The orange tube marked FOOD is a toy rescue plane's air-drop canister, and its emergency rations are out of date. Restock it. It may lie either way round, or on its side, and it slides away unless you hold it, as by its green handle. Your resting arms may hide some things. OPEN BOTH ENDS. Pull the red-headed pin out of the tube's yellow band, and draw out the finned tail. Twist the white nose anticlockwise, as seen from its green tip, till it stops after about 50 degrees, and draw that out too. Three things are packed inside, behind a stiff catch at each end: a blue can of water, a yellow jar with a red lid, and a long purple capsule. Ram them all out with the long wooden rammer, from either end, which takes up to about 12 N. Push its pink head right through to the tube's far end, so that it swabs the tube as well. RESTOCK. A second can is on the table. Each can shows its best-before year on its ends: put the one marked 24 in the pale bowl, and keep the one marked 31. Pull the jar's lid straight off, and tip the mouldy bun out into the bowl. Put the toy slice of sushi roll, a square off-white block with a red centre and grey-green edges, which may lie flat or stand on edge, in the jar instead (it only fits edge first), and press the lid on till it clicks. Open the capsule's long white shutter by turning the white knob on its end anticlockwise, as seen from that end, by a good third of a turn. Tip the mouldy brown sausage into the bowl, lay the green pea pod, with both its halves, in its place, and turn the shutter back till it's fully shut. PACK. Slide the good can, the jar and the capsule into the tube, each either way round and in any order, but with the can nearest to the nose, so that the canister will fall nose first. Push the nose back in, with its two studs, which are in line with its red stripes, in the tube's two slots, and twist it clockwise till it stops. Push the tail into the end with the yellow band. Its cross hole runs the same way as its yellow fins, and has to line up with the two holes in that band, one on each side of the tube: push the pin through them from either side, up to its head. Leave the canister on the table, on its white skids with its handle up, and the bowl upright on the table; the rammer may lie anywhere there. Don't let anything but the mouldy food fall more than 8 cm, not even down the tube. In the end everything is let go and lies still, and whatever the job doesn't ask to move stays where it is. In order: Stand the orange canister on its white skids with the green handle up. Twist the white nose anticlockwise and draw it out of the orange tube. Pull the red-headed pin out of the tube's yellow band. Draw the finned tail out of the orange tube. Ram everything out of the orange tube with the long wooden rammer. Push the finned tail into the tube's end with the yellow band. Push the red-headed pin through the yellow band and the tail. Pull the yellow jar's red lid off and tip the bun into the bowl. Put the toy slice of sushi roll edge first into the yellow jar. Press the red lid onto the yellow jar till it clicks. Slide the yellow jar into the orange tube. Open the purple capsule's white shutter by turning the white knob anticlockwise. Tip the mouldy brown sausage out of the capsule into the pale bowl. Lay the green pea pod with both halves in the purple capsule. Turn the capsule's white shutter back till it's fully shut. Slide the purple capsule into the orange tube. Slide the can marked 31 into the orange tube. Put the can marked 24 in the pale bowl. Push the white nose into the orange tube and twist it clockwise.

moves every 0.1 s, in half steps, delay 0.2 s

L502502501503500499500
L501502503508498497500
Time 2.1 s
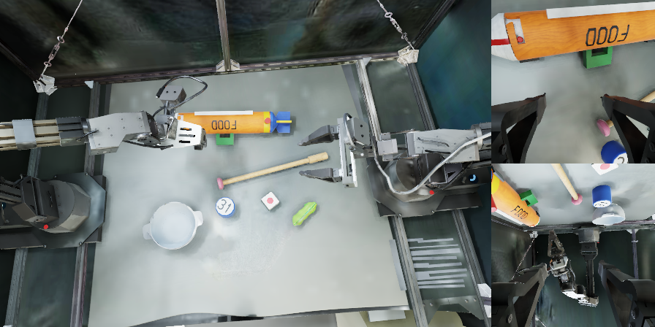C571 R527658306407537500498497400062 L461684326529592526405526516062

L506504507518498491500
L509504509524500487500
L519500507526504477500
L524498505526506468500
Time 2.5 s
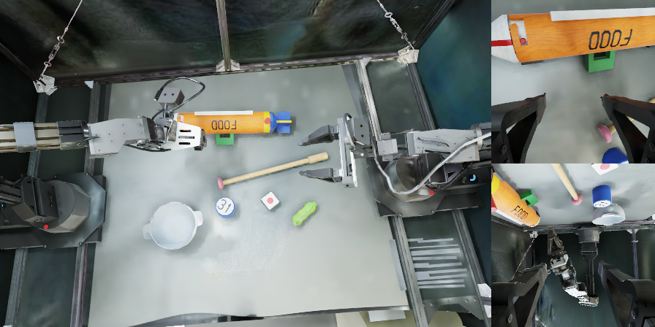C571 R527658306407537500498497400062 L461686328531589534405528515062

L528498497517510464500
L530500492511516463500
L530502487498516466500
L529504485489518471500
